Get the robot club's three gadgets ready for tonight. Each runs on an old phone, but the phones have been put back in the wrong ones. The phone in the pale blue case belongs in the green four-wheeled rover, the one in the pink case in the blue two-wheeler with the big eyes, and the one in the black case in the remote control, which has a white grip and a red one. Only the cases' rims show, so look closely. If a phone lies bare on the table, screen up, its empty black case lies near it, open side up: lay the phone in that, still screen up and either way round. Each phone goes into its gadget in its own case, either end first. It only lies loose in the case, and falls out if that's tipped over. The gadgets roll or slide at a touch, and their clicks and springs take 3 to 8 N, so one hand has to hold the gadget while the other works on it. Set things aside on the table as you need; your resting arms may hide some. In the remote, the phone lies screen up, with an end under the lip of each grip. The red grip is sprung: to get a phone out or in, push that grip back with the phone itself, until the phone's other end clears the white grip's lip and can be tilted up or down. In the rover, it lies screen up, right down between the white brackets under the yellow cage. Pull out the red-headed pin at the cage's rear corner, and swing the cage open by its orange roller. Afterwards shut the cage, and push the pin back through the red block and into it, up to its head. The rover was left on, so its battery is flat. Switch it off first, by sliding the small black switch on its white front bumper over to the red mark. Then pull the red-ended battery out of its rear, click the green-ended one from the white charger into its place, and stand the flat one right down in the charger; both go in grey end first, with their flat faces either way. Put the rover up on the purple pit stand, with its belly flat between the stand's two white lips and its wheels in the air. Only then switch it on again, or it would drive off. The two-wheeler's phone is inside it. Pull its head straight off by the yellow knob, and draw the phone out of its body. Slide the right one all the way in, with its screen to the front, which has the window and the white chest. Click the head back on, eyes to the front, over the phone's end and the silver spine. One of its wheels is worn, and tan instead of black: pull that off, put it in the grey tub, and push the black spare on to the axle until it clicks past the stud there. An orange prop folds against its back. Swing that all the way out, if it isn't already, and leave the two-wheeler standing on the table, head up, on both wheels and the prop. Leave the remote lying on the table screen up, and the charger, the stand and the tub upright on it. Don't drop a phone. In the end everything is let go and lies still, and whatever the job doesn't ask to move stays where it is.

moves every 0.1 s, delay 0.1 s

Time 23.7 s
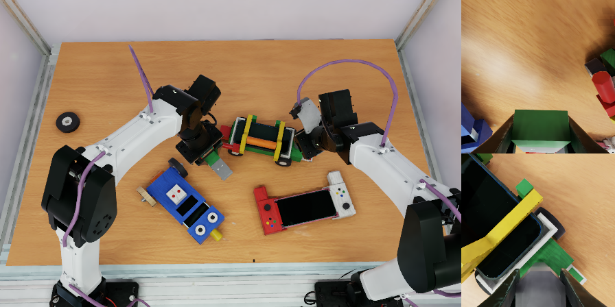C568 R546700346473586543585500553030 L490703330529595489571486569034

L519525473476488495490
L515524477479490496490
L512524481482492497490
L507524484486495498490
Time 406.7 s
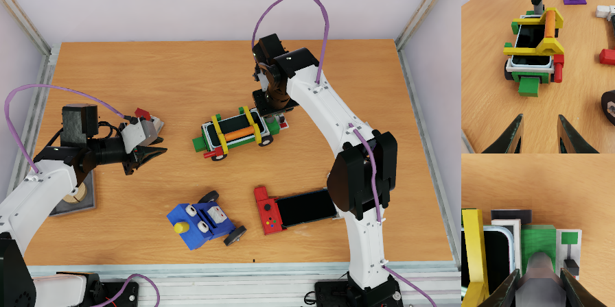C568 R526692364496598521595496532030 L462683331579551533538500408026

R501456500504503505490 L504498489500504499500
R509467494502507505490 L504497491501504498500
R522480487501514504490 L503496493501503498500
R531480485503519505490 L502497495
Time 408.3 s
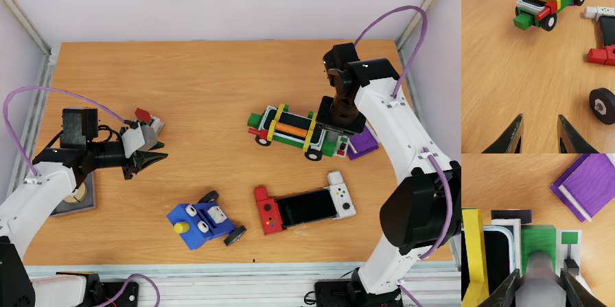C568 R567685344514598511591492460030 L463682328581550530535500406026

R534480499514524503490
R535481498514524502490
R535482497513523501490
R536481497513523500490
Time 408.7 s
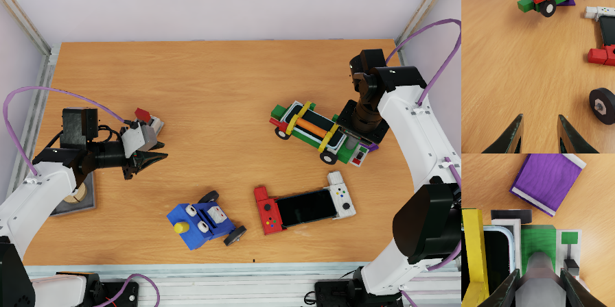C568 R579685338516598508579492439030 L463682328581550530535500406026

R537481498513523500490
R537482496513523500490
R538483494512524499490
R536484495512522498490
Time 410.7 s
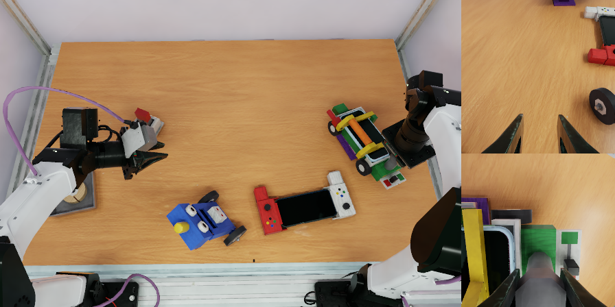C568 R602690328519598500543491410030 L463682328581550530535500406026

R504485517512500497490
R504485517512500497490
R504485517512500497490
R504485516512500497490
R504488514510500497490
R503492511507500498490
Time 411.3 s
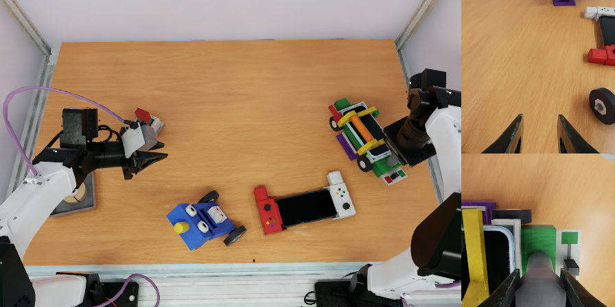C568 R602686330521597508543498410030 L463682328581550530535500406026

R502498508504500499490
R502502504
R501502502
R501502501
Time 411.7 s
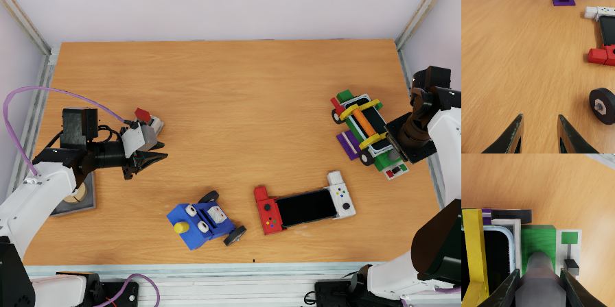C568 R602686332522597511543501410030 L463682328581550530535500406026

R500502500
R500502500
R500502499
R500502499
R500502499
R500502499
R500502500
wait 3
R500506500
R500511500500501499490
R500514501
R500513501
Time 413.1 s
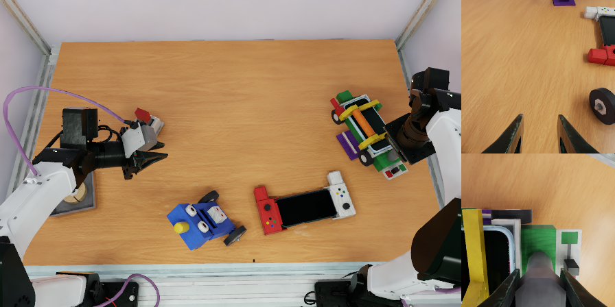C568 R602689331522597510542500409030 L463682328581550530535500406026

R500509503
R500508505
R500509504
R499510503501500499490
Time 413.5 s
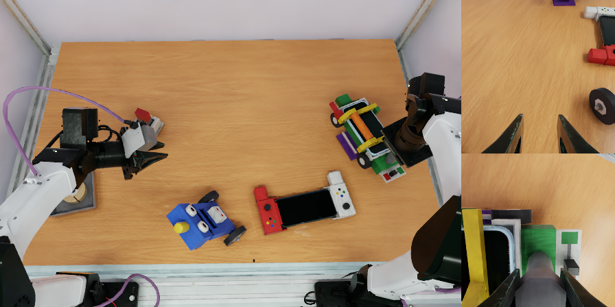C568 R603691331522597511542500409030 L463682328581550530535500406026

R499509502
R499506502
R500502503
R500501503
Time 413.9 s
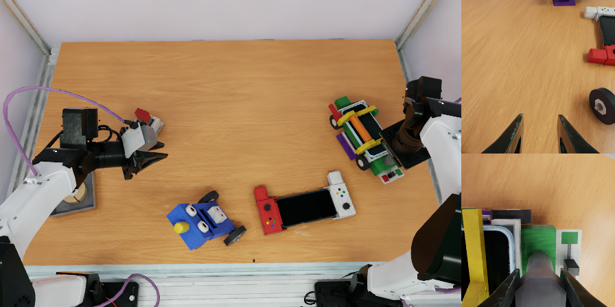C568 R603693331522597511542500409030 L463682328581550530535500406026

R500501503
hold
hold
hold
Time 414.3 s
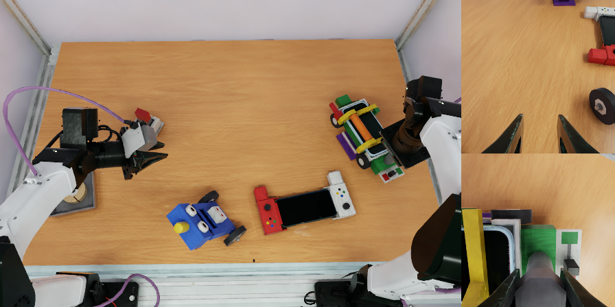C568 R603693332523597511542501409030 L463682328581550530535500406026

hold
hold
hold
hold
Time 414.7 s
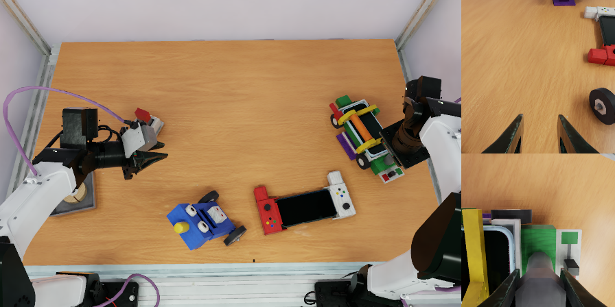C568 R603693332523597511541500409030 L463682328581550530535500406026

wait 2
R499502501
R499506501
R499508501
R499511500
R499512498
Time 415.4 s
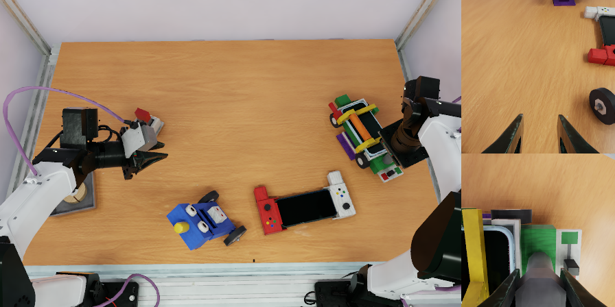C568 R603694332523597512542501409030 L463682328581550530535500406026

R500512498
R500512498
R500512499
R500510499
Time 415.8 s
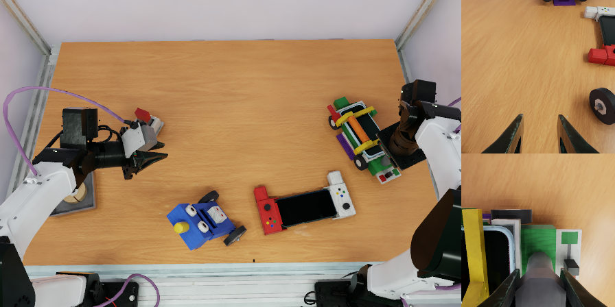C568 R603697332523597511542501409030 L463682328581550530535500406026

R500509499
R500509499
R500509498
R500509499
R500509499
R500509499
R500508499
R500508499
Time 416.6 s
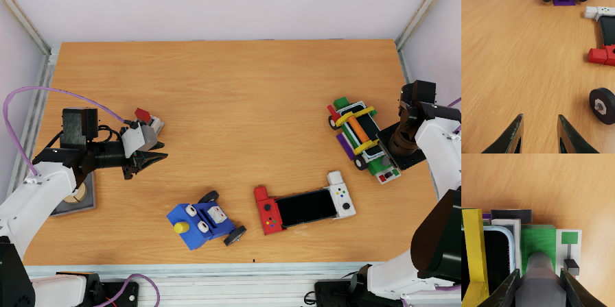C568 R603697332523597512542501409030 L463682328581550530535500406026

R500509499
R500508499
R500508499
R500508499
R500508499500500500531
R500508499500500500531
R499508496498500500525
R497507486493500501500
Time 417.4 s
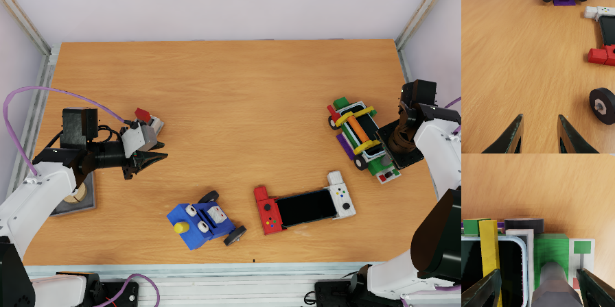C568 R604697336525595519541508409059 L463682328581550530535500406026

R496507483491499502500
R496507483491499502500
R497506483492499502500
R497506485493499502500
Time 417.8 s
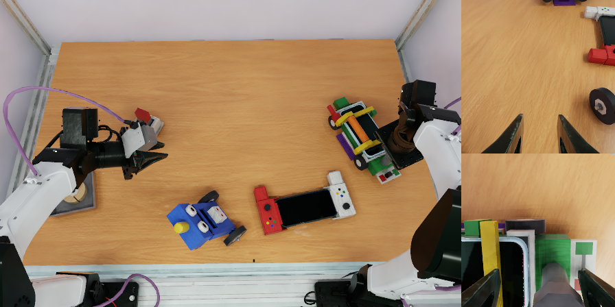C568 R603698334524596516540505409060 L463682328581550530535500406026

R498505489494499501500
R499492493496499501500
R500480497
R501468500
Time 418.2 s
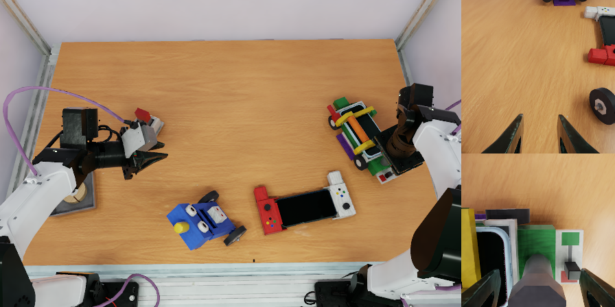C568 R602699330523597509541499409060 L463682328581550530535500406026

R502458504
R502455499503495501500
R501454492503492502500
R501458489503490503500
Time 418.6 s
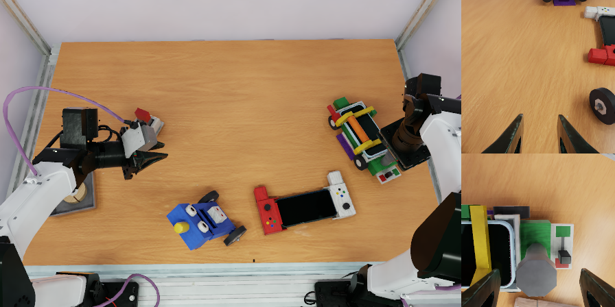C568 R602690331521597509544498410060 L463682328581550530535500406026

R501461490505490502500
R502467494505490502500
R502474496505490502500
R503477498505489502500
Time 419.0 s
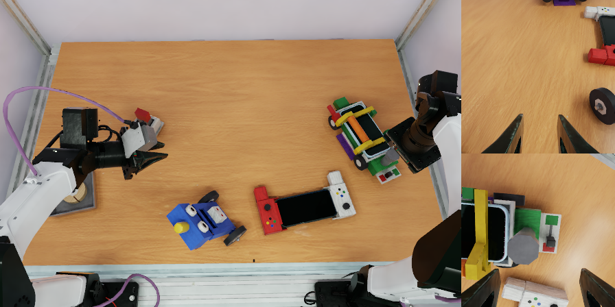C568 R602684327517598510552499415060 L463682328581550530535500406026

R504477498506488502500
R504477498507486502500
R504477499507484502500
R504479499507482502500
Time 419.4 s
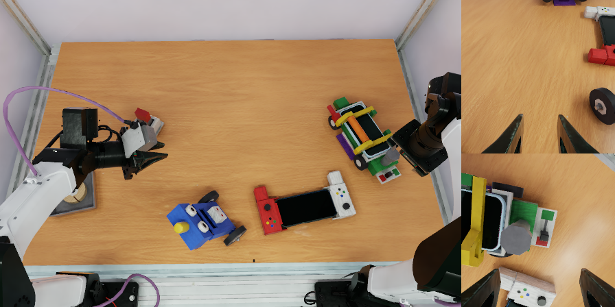C568 R602682324513599511561501421060 L463682328581550530535500406026

R504482498507480503500
R504483498507478503500
R504484497507476504500
R503487496507473504500
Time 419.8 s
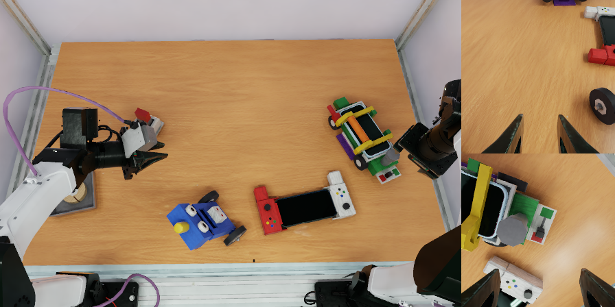C568 R604681322505599513576505435060 L463682328581550530535500406026

R503489495506472505500
R503491495506470505500
R502492494506469505500
R502494495506468505500
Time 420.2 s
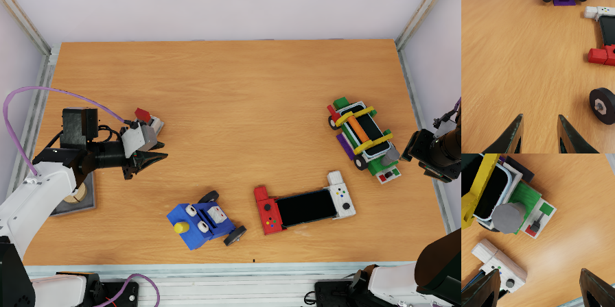C568 R606681319495599514589510456060 L463682328581550530535500406026

R502496496506469505500
R502498498505470505500
R502501500505472506500
R503502502505473506500
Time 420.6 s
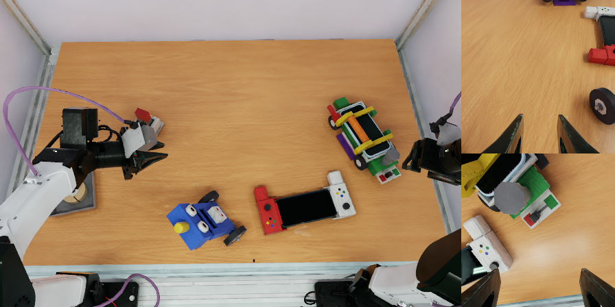C568 R606682316487598512596515478060 L463682328581550530535500406026

R504500504506475505500
R504499505507477505500
R504498506507478504500
R504499507506480504500
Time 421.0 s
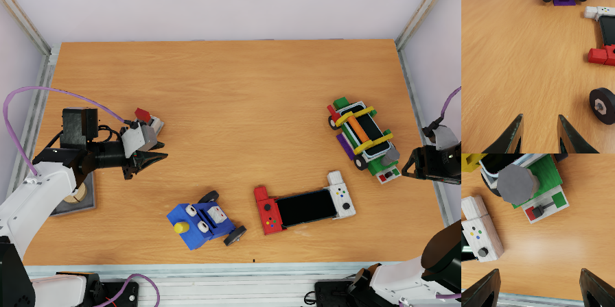C568 R607685316480597509598521499060 L463682328581550530535500406026

R504500508506482504500
R504502509506484504500
R504503510506485505500
R504503511506487504500
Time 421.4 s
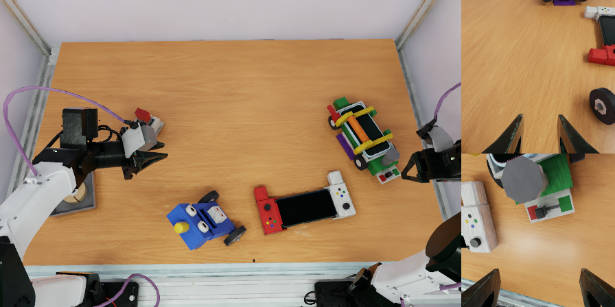C568 R608688316475597505596524515060 L463682328581550530535500406026

R504503513506488504500
R504507515507489505500
R505509518507489505500
R505508518507492504500
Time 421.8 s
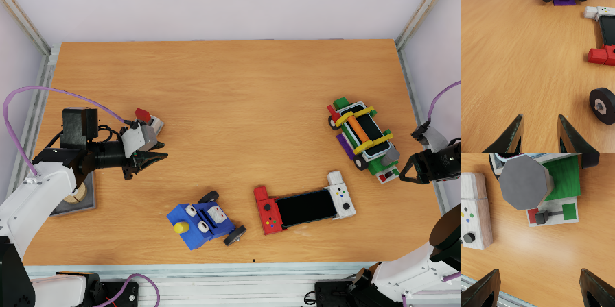C568 R608694318469595501592530527060 L463682328581550530535500406026

R506506519507493503500
R506504519508494502500
R506502520508494502500
R506502518508495502500
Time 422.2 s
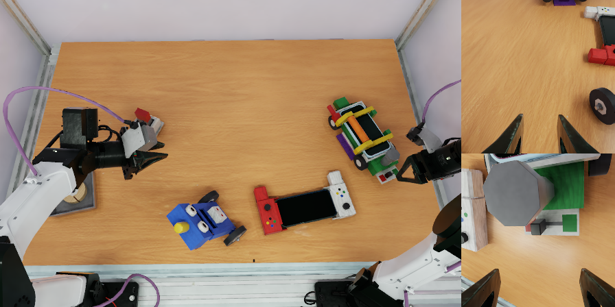C568 R609697319466594499589532531060 L463682328581550530535500406026

R505502518508496501500
R505501517508496501500
R505501518508496501500
R505501517507497502500
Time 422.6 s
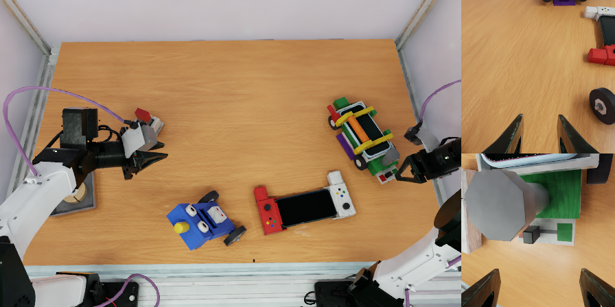C568 R609700321465594498587534536060 L463682328581550530535500406026

R505498515507498501500
R504495514507499501500
R503493513507500500500
R503493513507500500500
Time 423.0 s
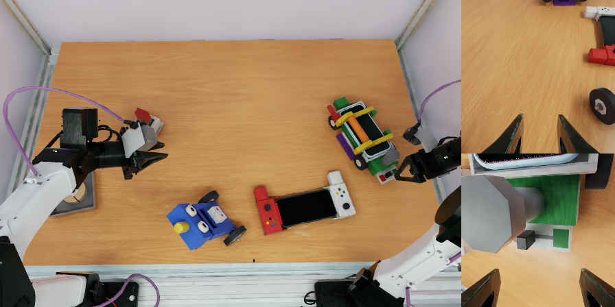C568 R610701321464593498586534537060 L463682328581550530535500406026

R503493512507500500500
R503494511506500500500
R502496507504500500500
R501498504
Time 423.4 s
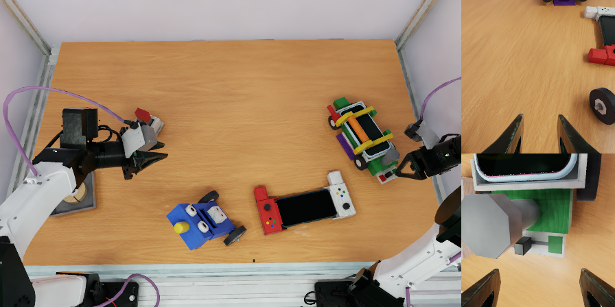C568 R610699325464593503586532539060 L463682328581550530535500406026

hold
hold
hold
hold
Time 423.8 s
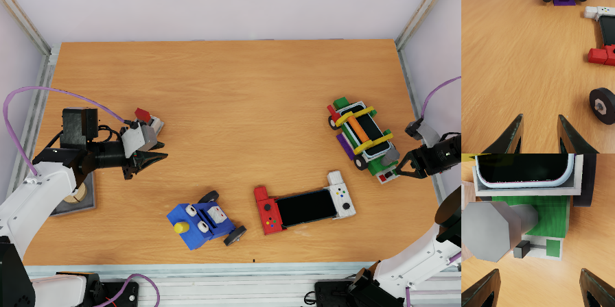C568 R610699325464593504586532539060 L463682328581550530535500406026

R498507499
R495515499
R492521498
R489525495
R490519496
R491516499
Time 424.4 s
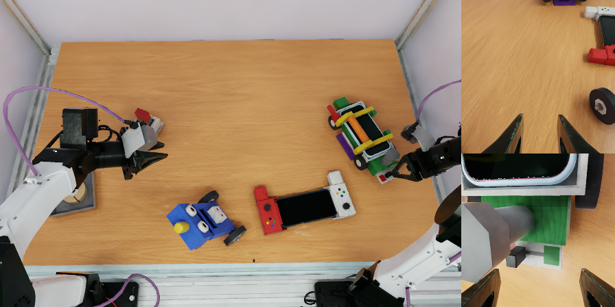C568 R609705325464593504586531540060 L463682328581550530535500406026

R492514499
R492512498
R491512497
R491512497
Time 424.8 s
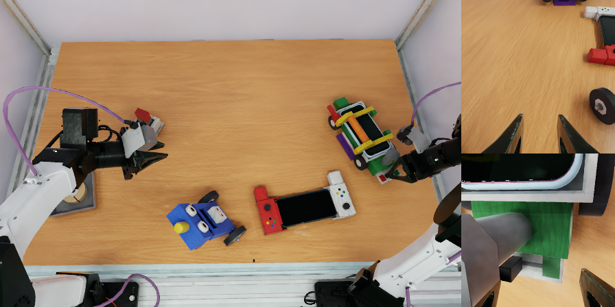C568 R609707325465594505586530541060 L463682328581550530535500406026

R491511496
R492509496498501501491
R493506496498501501491
R493506495497501501494
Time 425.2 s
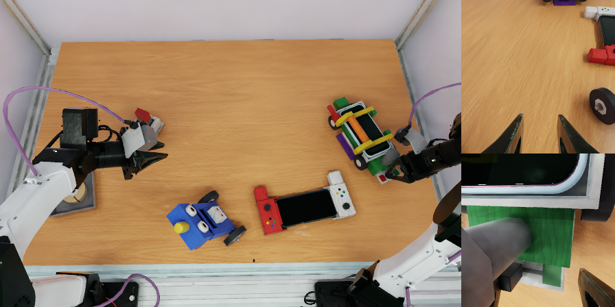C568 R608708325465593505586530541052 L463682328581550530535500406026

R494505495497501501500
R494505495497501501500
R495504495497501501500
R498503497497501502500
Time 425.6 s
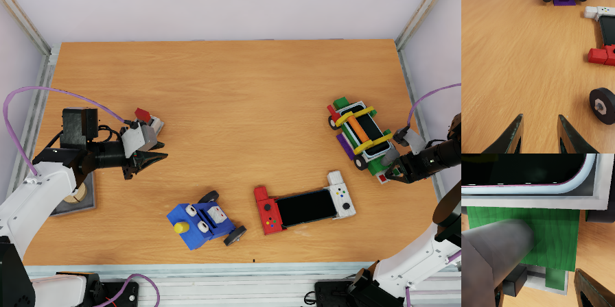C568 R607709325464593504586531540051 L463682328581550530535500406026

R502501498498501503500
R503501499497501504494
R504500500497501506494
R505498501497501507493
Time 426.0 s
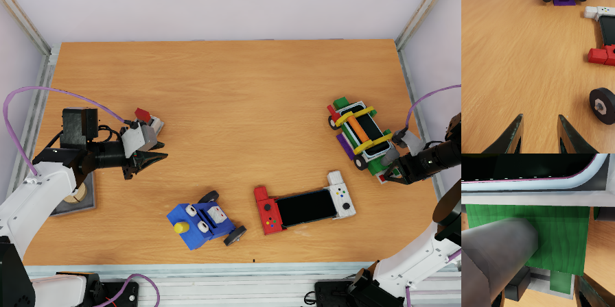C568 R606710324462592501585535538046 L463682328581550530535500406026

R505497503498501508500
R505496504498500509494
R504496503498500509500
R504496503499500507489
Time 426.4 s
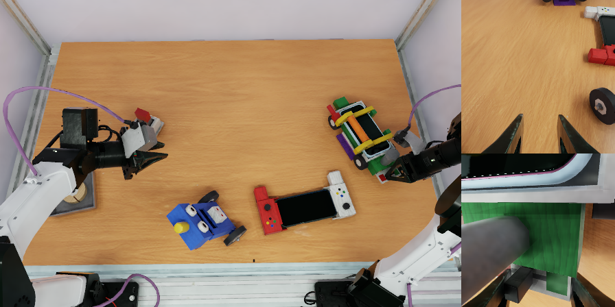C568 R607710325456590498583541536040 L463682328581550530535500406026

R502496502500500505491
R502496502501500503493
R503497502
R503497502
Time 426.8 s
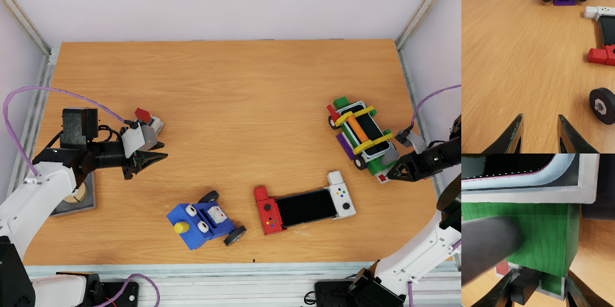C568 R607710324454589497582544535035 L463682328581550530535500406026

R502497502
R502497502502499501507
R501497502
R501497502
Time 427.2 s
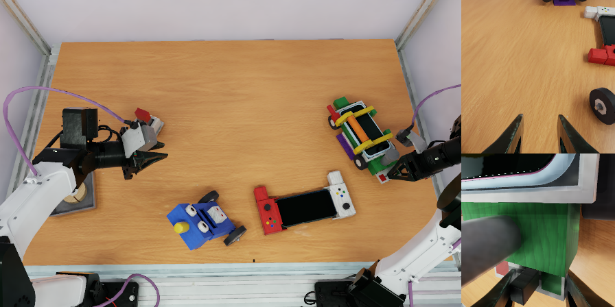C568 R608710325453588497582545536035 L463682328581550530535500406026

R500497501
R500498501
hold
hold
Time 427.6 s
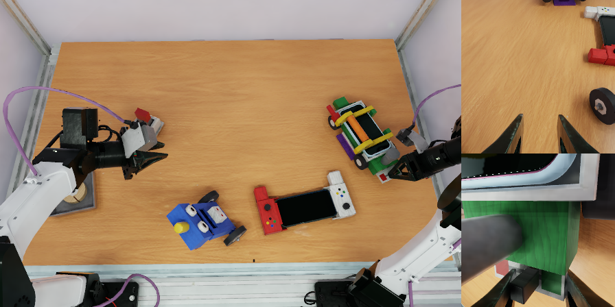C568 R608710325453588498581545537035 L463682328581550530535500406026

hold
R500498500500501500517
R499498500500501500517
R499499499500501500512
R500500496
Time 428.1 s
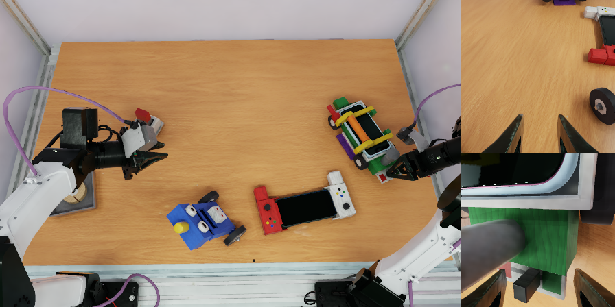C568 R608709326452588499581545537051 L463682328581550530535500406026

R504497493500500496500
R508493490501500493500
R511490488502500490500
R515487486503500487500
R517487486504499485500
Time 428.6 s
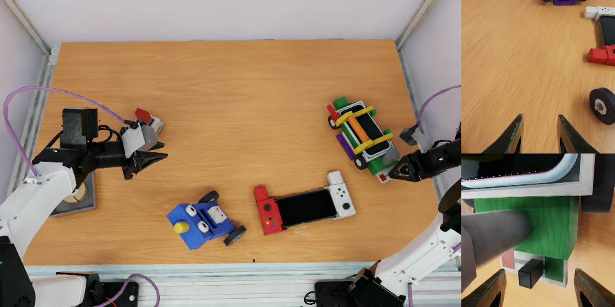C568 R609706324455589502583541537051 L463682328581550530535500406026

R518488485504499484500
R518488484504499484500
R517486485504498483500
R517481484504498482500
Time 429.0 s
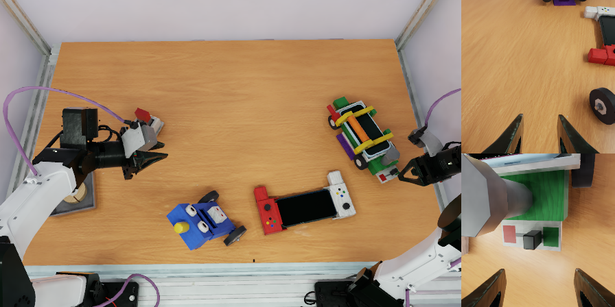C568 R613700321466594508588529538051 L463682328581550530535500406026

R516478484505498480500
R513485487503498484500
R511494490501499489500
R509504495499499493500
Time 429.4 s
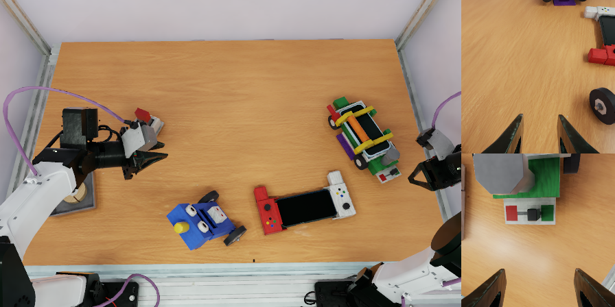C568 R615693318478597514590515540051 L463682328581550530535500406026

R508509496498499495500
R507509496498499495500
R506508496498499496500
R506506497498499496500
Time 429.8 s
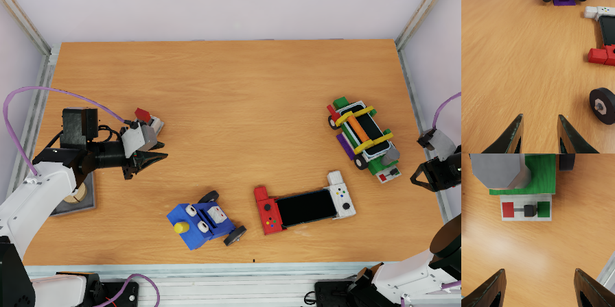C568 R616694317480597512590514541051 L463682328581550530535500406026

R504503499
R503502500
hold
hold
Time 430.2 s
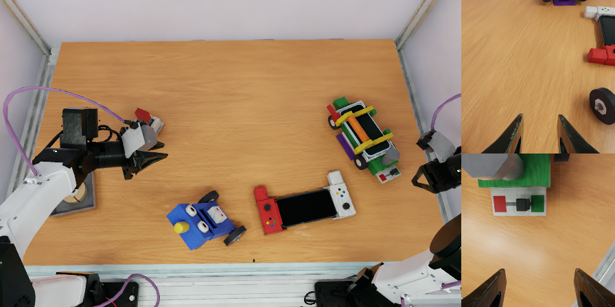C568 R617695317483598512591511541051 L463682328581550530535500406026

hold
hold
hold
hold
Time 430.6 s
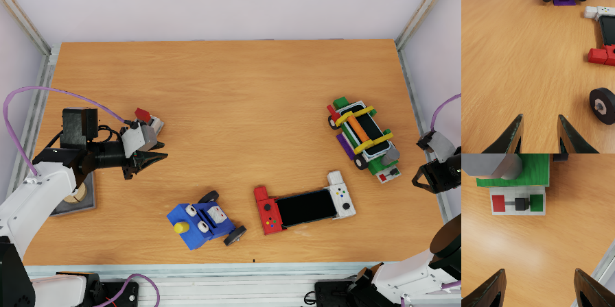C568 R617695317483598512591511541051 L463682328581550530535500406026

hold
hold
hold
hold
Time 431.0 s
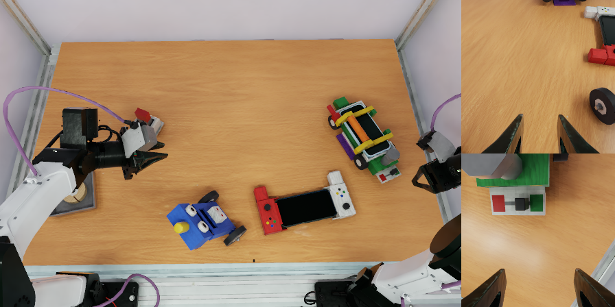C568 R617695317483598512591511541051 L463682328581550530535500406026

hold
hold
hold
hold
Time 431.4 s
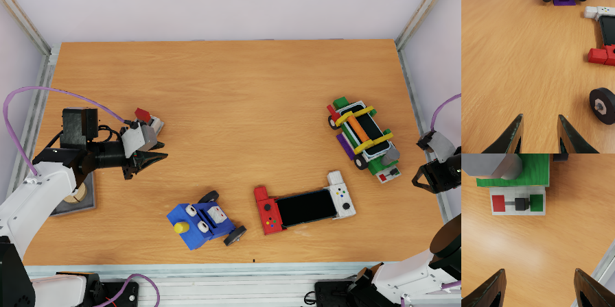C568 R617695317483598512591511541051 L463682328581550530535500406026

done
